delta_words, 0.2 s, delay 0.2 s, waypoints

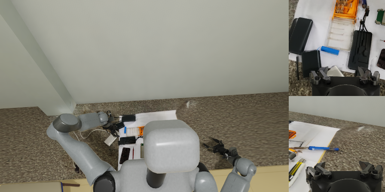R 469 1086 456, -32 58 75, 91 -3 41, 89. L -259 1169 579, 30 95 10, 29 1 -96, 80. Camera 1248, -2 76 65, 100 3 0

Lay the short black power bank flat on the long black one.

L left 20 down 1 away 55 tipaway 1 ccw 5 tipright 4 open 1
